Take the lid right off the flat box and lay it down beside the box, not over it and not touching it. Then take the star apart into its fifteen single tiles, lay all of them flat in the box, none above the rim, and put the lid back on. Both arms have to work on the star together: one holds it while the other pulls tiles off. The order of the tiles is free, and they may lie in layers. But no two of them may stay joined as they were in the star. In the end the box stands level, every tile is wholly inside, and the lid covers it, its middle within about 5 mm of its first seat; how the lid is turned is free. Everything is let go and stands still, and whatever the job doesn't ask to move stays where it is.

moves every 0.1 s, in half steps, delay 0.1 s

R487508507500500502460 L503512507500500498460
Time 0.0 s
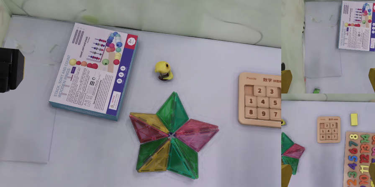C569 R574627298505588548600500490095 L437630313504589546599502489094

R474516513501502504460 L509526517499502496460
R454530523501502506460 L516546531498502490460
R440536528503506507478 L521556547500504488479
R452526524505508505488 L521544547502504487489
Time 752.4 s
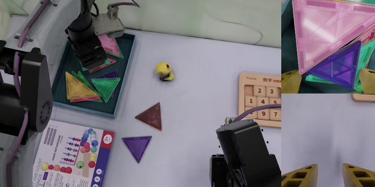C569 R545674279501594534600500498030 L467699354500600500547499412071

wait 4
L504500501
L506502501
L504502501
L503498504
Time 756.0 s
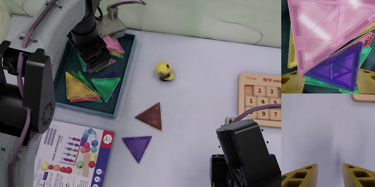C569 R545674279501594534600500498030 L469700351500600497560498420061

L518468488506478499500
L513468491506482499500
L509468494506488499500
L506468499506494499500
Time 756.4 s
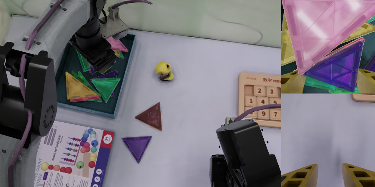C569 R545674279501594534600500498030 L471700349499600496568498426061

L504468499506498499500
L504468499506500499500
L504468499506500499500
L504472499
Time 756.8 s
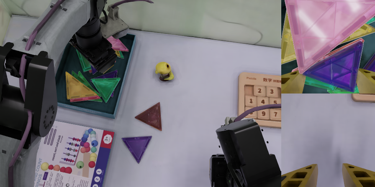C569 R545674279501594534600500498030 L471699349499600497569498428061

L502480500
L500494498
L498504498
L498504498
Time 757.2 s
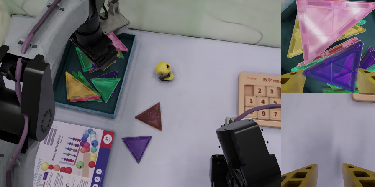C569 R545674279501594534600500498030 L472695350500600501569500428061

L498504498
L498504498
L498504500
L500504500
L500504500
L500504500
L500504500
L500504500
L500504500
L500504500
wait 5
L497506494
L498506488
L495508483
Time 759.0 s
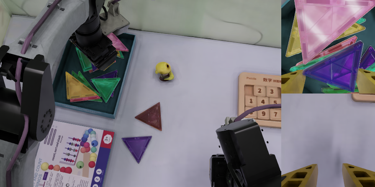C569 R545674279501594534600500498030 L472696348500600498569499428061

L497500484
L498490492506500499500
L502484502509500496500
L503486506509500496500
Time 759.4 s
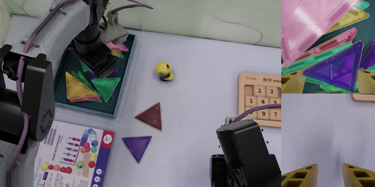C569 R545674279501594534600500498030 L471700345499600496569498428061

L503490507509500496500
L503496506508500498500
L503500506506500499500
L503502506
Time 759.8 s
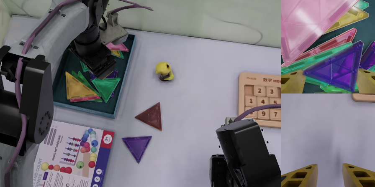C569 R545674279501594534600500498030 L471700345499600497569498428061

L503502507
L504502511
L505502517
L508500521
L509502527
L508502521
L504504511
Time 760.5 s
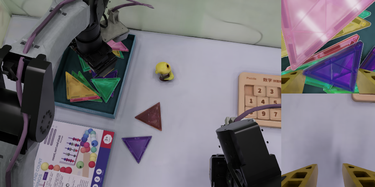C569 R545674279501594534600500498030 L471699348499600499569499428061

L503502506
L503502506
L503502506
L503502506
L503502506
hold
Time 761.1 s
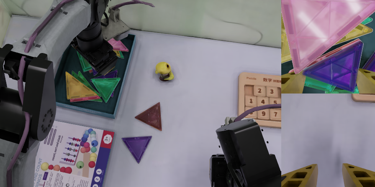C569 R545674279501594534600500498030 L472700349500600499569500428061

hold
hold
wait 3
L500502500
L500502500500500500514
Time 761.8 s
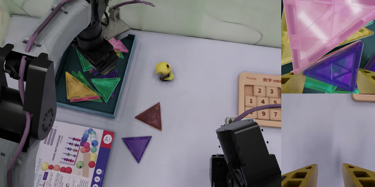C569 R545674279501594534600500498030 L472700349500600499569500428061

L500502498500500500508
hold
hold
hold
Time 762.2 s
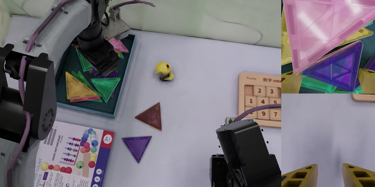C569 R545674279501594534600500498030 L472700349500600499569500428069

L497502496
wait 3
L497500496
L495498495
L495490495
L495484493
L495472495
L495458497
L495440497
L496424499
L486412492506500497500
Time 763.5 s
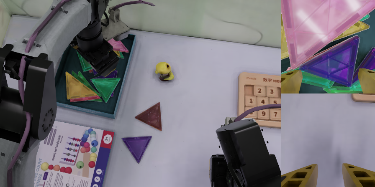C569 R545674279501594534600500498030 L472698348499600497569499428069

L477408478507500497500
L476420470507502497500
L475434474506502497500
L478454482
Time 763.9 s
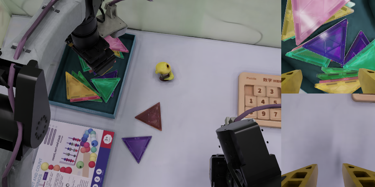C569 R545674279501594534600500498030 L470690345499600498569499428069

L483468485
L485470485
L486464489507502497500
L486460492509502496500
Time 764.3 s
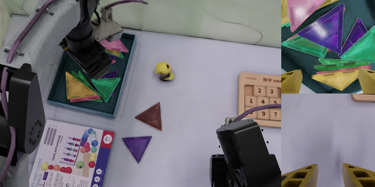C569 R545674279501594534600500498030 L468689341499600495569498428069

L488460500509502496500
L491464508511502496500
L494468509509502496500
L496468509509502496500
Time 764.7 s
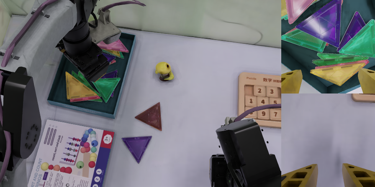C569 R545674279501594534600500498030 L467688339499600496569498428069

L495468507509502496500
L496468509509502496500
L495472507509502496500
L499480504506500497500
L500492502
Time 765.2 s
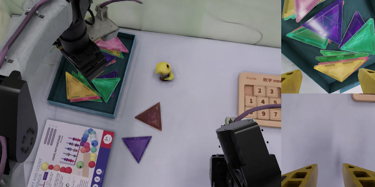C569 R545674279501594534600500498030 L466684340500600499569500428069

hold
L502504500
L502504500
L502504500
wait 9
L513504493500502500506
L525506483500504500506
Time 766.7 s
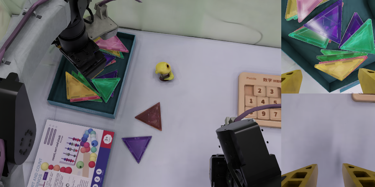C569 R545674279501594534600500498030 L466684340501600500569500427070

L548508466498506502500
L568510450498508500500
L559502458500506500500
L557494460504506499500
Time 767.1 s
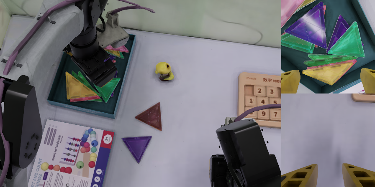C569 R545674279501594534600500498030 L473687335499600496565498424074

L560488462508504498500
L566490452508504498500
L554490463508502498500
L554494463508502498500
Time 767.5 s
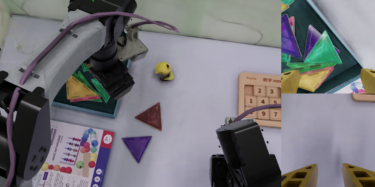C569 R545674279501594534600500498030 L483688329499600496562498421074

L556496463506502499500
L565500455506504499500
L554496463506504499500
L554504461506504499500
